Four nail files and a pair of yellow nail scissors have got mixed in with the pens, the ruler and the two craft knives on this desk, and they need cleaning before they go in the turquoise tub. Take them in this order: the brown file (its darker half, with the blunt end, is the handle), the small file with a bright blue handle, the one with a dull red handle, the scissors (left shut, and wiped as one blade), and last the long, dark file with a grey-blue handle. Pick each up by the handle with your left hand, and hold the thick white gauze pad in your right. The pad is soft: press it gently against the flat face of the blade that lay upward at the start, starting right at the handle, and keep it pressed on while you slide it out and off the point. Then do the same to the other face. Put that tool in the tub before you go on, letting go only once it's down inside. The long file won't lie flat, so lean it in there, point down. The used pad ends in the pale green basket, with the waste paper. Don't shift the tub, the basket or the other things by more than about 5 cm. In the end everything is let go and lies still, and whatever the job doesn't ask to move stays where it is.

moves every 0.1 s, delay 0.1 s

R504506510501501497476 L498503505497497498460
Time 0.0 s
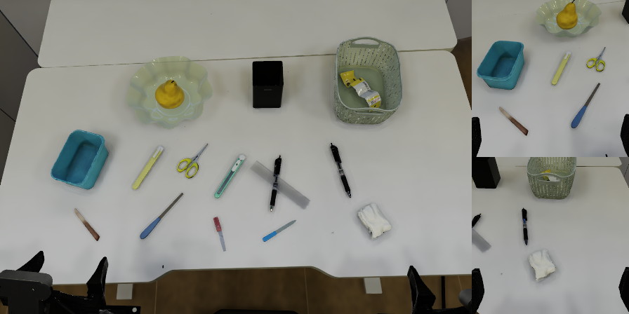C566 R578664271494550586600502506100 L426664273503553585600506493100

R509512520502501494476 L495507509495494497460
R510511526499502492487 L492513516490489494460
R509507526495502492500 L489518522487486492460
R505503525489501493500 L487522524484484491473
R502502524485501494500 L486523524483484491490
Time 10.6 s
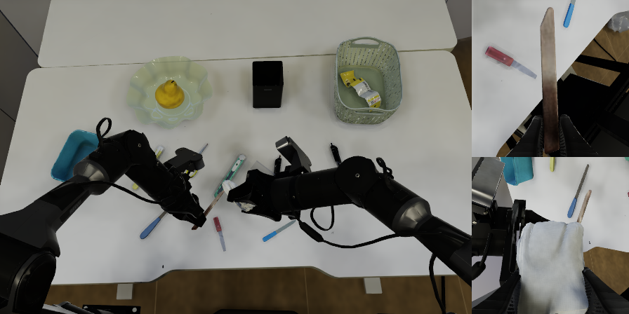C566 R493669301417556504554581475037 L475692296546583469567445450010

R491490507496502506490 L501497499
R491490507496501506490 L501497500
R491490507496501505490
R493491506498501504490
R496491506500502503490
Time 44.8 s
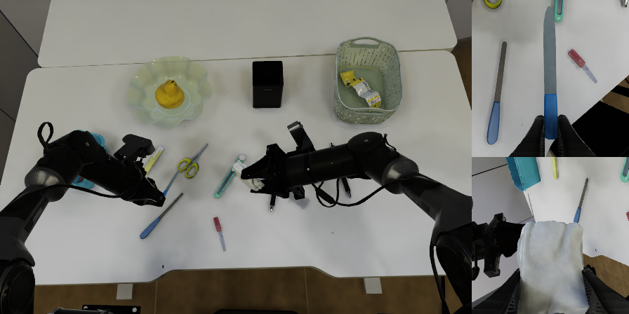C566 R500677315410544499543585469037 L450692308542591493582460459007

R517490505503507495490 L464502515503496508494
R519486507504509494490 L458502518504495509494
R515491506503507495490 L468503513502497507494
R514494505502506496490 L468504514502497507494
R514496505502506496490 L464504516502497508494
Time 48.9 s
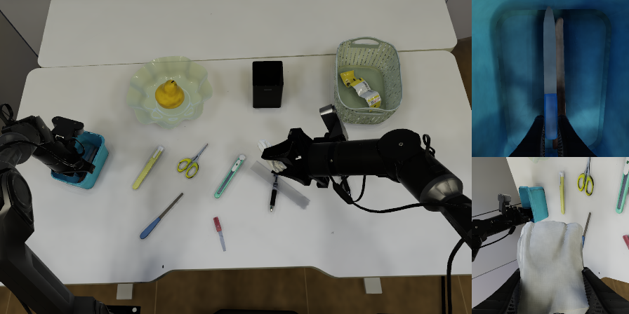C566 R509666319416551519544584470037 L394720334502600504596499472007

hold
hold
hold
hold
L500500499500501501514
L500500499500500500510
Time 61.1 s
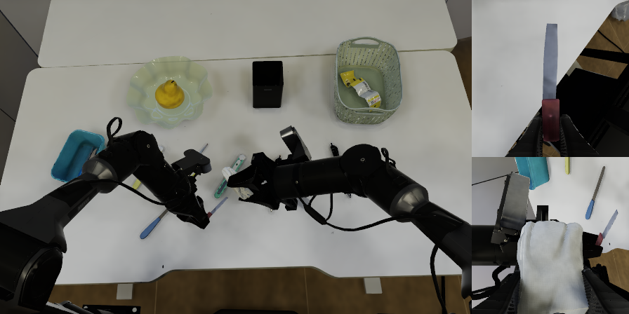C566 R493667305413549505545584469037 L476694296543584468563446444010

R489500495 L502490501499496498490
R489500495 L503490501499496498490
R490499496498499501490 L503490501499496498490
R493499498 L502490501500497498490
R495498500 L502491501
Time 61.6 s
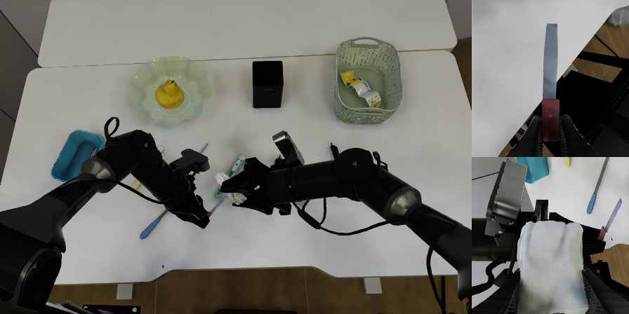C566 R490668304413549503545583469037 L476693296544583467565445448010

R495497500 L502491501
R495497500 L502491501
R495498499 L502493501
R496498499 L501495502
R497499499 L501497502
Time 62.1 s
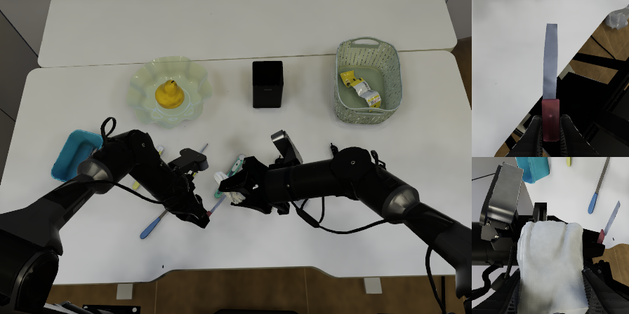C566 R489668304413548503545583468037 L476691296546583468565444449010

L501498502
L501498502
L501499502
hold
hold
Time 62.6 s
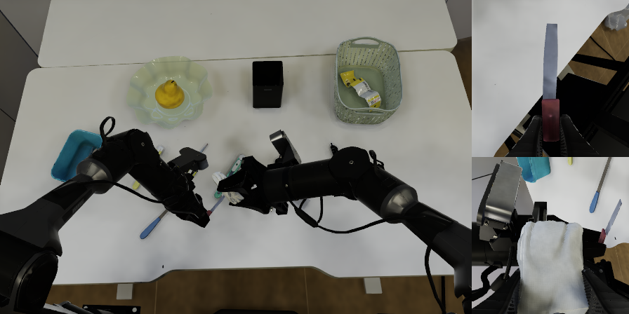C566 R489668304412548503545584468037 L477691296546583468565444449010

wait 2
R492512498498493502490
R484524496496487503490
R485523496496487503490
R487526494496485504490
R487529492495482505490
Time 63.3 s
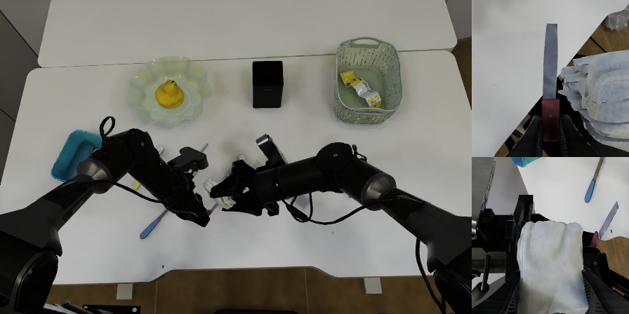C566 R484676302412545488547583469037 L477691296546583469565444448010

R491523494496486504490
R497517494497490503490
R501511495498492503490
R503507497499495503490
R503504498500497502490
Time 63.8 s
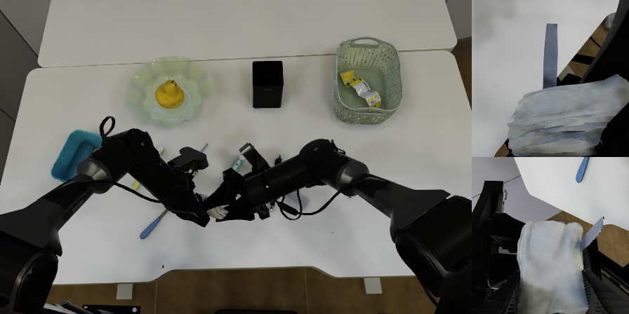C566 R481683300413540472547583472037 L477691296546583469565444448010

R503503499
R503503499
R503503499
R503503499
R503503499
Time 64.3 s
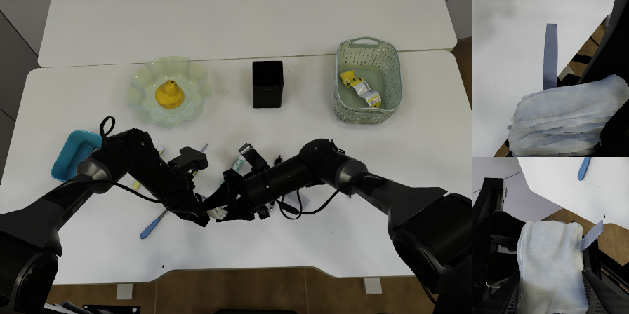C566 R481683300413539471547584473037 L477691296546583469565444449010

R503503499
R503503499
R502503499
R504504503499501498490
R506506508498503498490
R510507514498505498490
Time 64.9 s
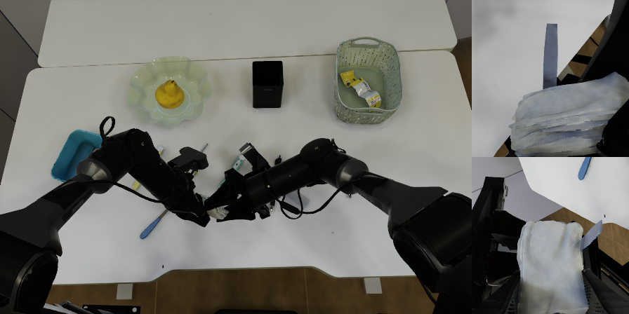C566 R482683300412538471546584472037 L477691296546583469565444449010

R513508518498506498490
R514506521499507498490
R515505522499507498490
R515505522499507498490
R515504522499507498490
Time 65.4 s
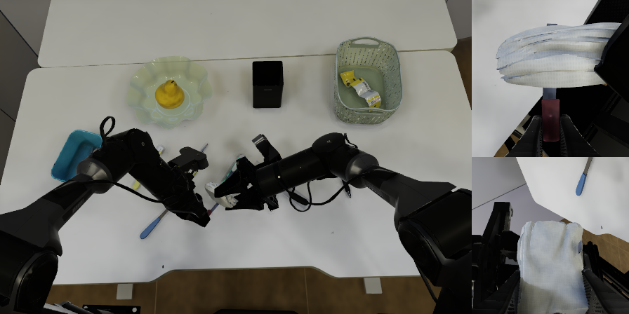C566 R487683307410538478544584468037 L477691297546583469565444449010

R517506518500507498490
R518509514501506499490
R518520502501503499490
R517528493
R513526490
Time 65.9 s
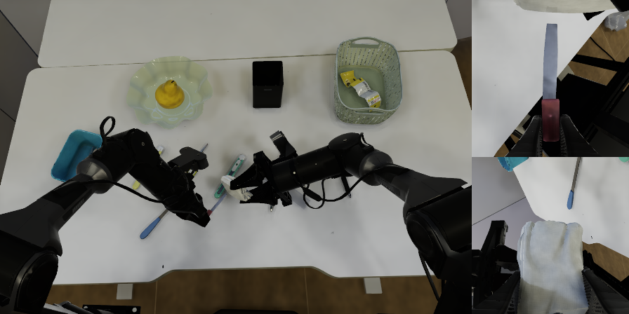C566 R494690309410539481544583465037 L477691297546583469565444449010

R501518484502497500490
R491510480502495501490
R489504485502496501490
R485500484502495501490
R484497486502495501490
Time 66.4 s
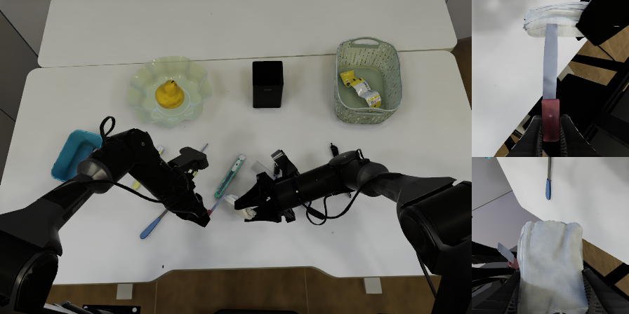C566 R494695302411539477545583467037 L477691297546583469565444449010

R484495487501496500490
R485495489501496500490
R488495495
R486489498502498501490
R483483499502498501490
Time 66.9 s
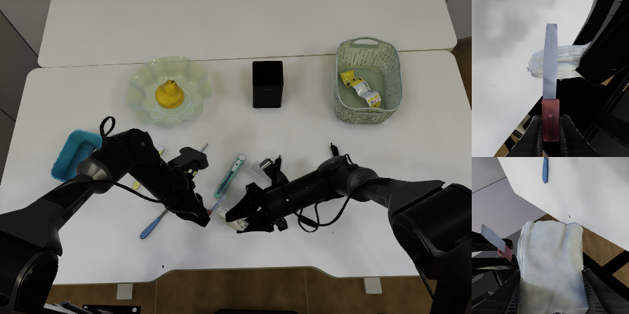C566 R490695297413539471547583470037 L477691297546583469565444449010

R486484500
R490488501
R494490502503500501490
R495491502504500501490
R495491502504500501490
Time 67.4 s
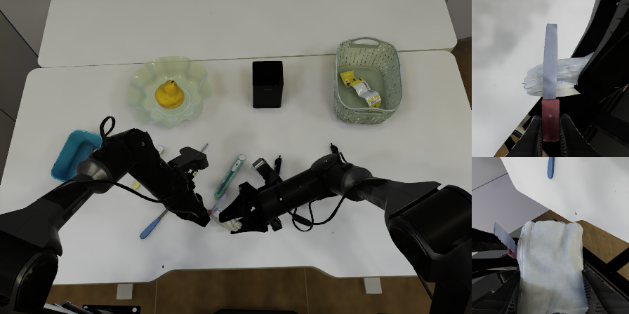C566 R488694296413539470548582469037 L477691297546583469565444449010

R495491502504500501490
R496493503
R498496503
R499498502
hold
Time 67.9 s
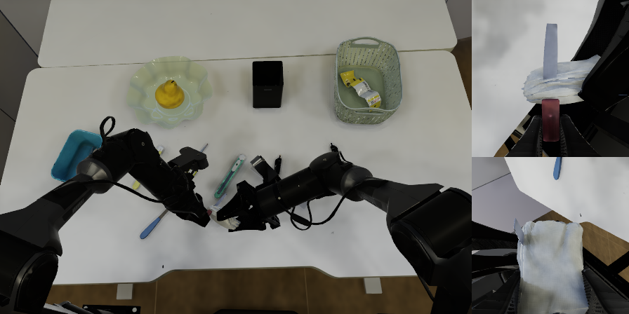C566 R487692297413539471547583472037 L477691297546583469565444449010

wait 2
R502499504500501500490
R504498508500502500490
R508498514500504500490
R511498519500506500490
R514498523500507501490
R515498524500507501490
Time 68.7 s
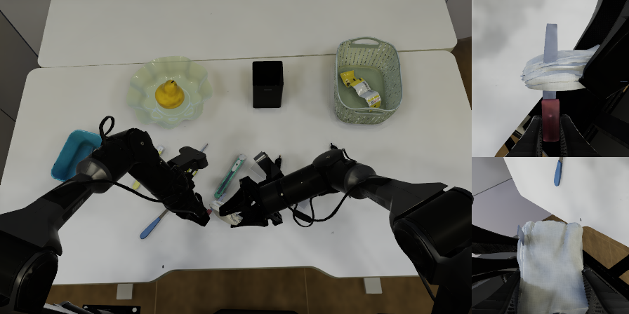C566 R489691301412540475546583470037 L477691297546583469565444449010

R515498523501507501490
R515498522501507501490
R511498516501505501490 L488501504501498502490
R507498510501503501490 L475501509503495504490
R502492503501503499490 L464502514504493506490
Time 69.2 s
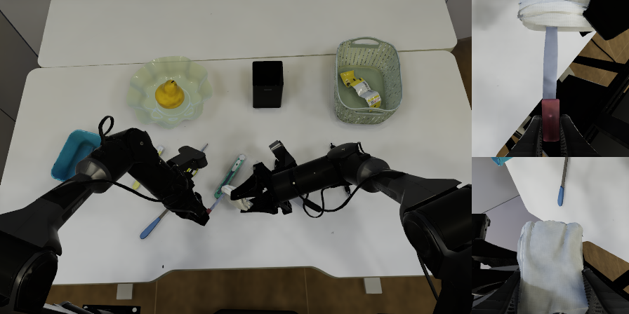C566 R493691307410540481544584467037 L474691299546584471567446449010

R499485499503503498490 L458504515504492508490
R498481497503504496490 L457505515504492509490
R499489495501503496490 L470504509502495506490
R498488492500504496490 L470504509502495506490
R497484490501505495490 L466503512503494507490
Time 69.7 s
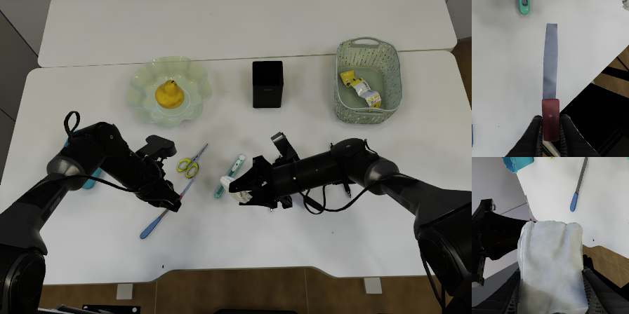C566 R493683308410542488544585469037 L460692305541589480576454454010

R495477488502506495490 L460503515504493508490
R497485490501504495490 L470502512503495506490
R498489492501504496490 L469501514504495507490
R498490493501505497490 L466501517504495507490
R497486492501505497490 L460502520504494509490
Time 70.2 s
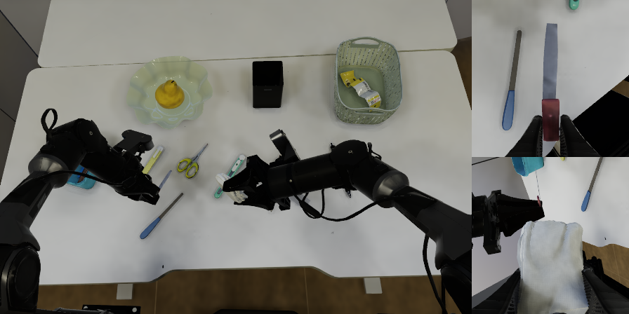C566 R490673306411546497545584470037 L447692310535593486584463459010

R498491493500504498490 L469502515503496507490
R500495494500503498490 L469504514502496507490
R500497496500503498490 L465505516502496508490
R499496495500503498490 L459505519502495509490
R500500496499502498490 L469504514502497507490
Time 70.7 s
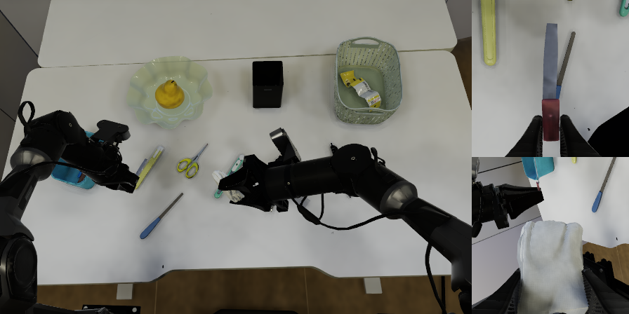C566 R489667304411546502543585470037 L433693316526596492589473464010

R500503497 L469504514501497507490
R501506498 L465504515501497508490
R501506498 L459505518502497509490
R501506498 L469504513501498507490
R501506498 L468504513501498507490
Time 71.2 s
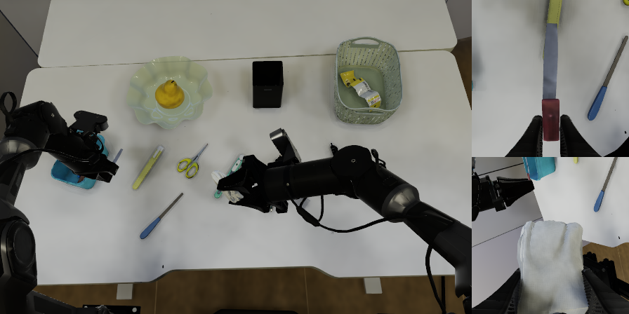C566 R489666304411546502544585470037 L420694322517598495593483468010

R501505498 L464504516501498508490
R501504499 L459504518501498509490
R501502499 L468504513501499507490
L468506513501499507490
L465508516501499508490
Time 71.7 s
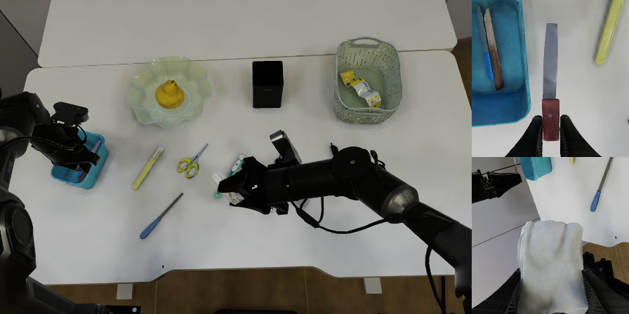C566 R489667303412547502545584469037 L407695327508600496595491471010

L467508516501499508490
L471517513500500508490
L476526511499500506490
L484535509499500504490
L490537506499500503490
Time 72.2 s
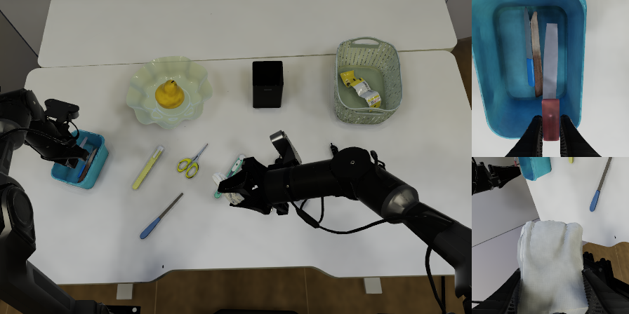C566 R489667303412547502545584469037 L398702333500600496596499471010

L495528503
L497525500
L498523500
L498522500
L498521499498500501490
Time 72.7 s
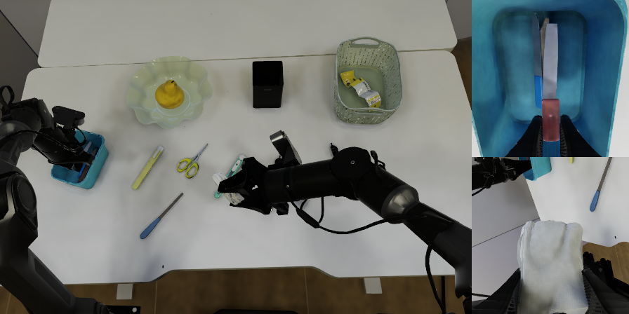C566 R489667303412547502545584469037 L397712334499600496596500472010

L499517498
L499514498
L500513498
L500514498
L500514498
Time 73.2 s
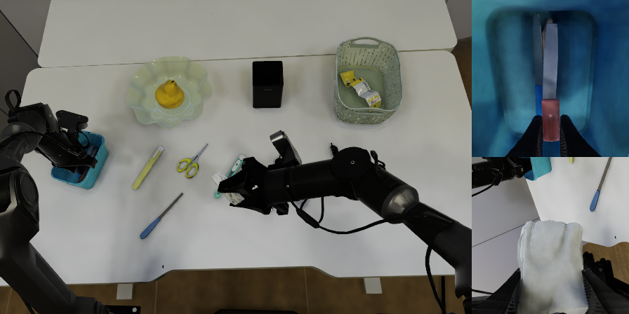C566 R489667303412547502545584469037 L396716334498600496596500472010

L500513498
L500510498
L501507498
L501505498
L501505498
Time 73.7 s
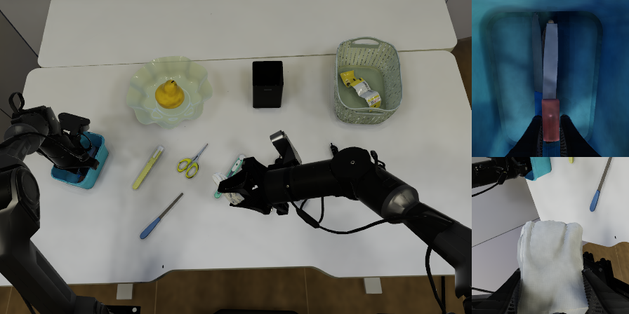C566 R489667303412547502545584469037 L396718334498600495596500472010

L501505498
L501505498
L501504498
L501503499
hold
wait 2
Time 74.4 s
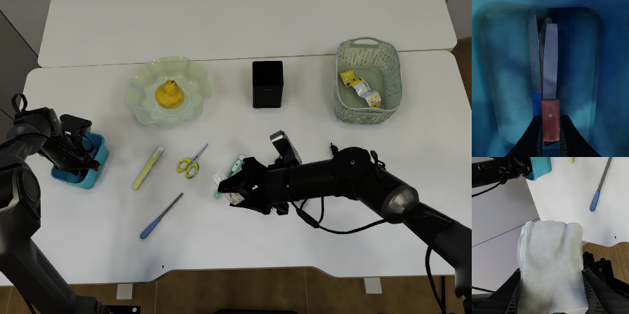C566 R489667303412547502545584469037 L396719334498600495596500472010

hold
L500500500499500500514
L500499500499500500511
L500499500500500500508
L499499501
L499486501
L500474500501500500500
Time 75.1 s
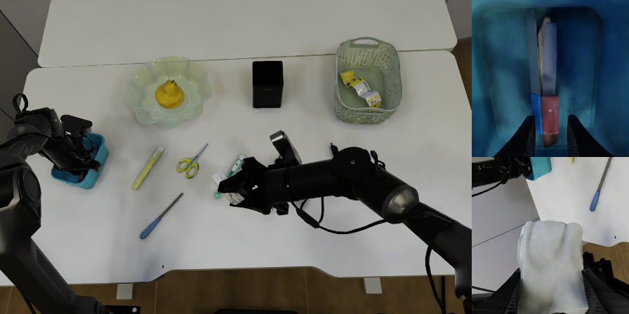C566 R489667303412547502545584469037 L396720334498600494596501472021

L500454501503500500500
L500440501504500499500
L516443503507503498500
L532452503509506497500
L544474505509507497500
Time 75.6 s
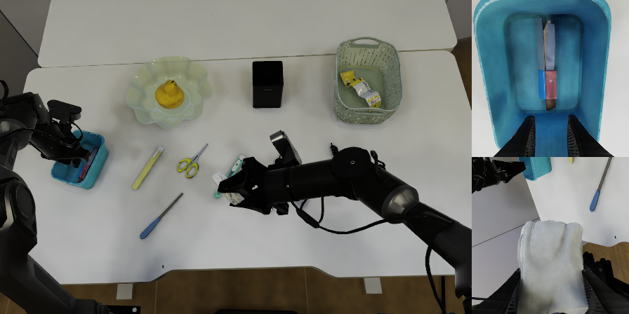C566 R489667303412547502545584469037 L399700335497600502595503470021

L548491503508508497500
L547502503507507497500
L545505505508506497500
L544506507509506496500
L544506507509506496500
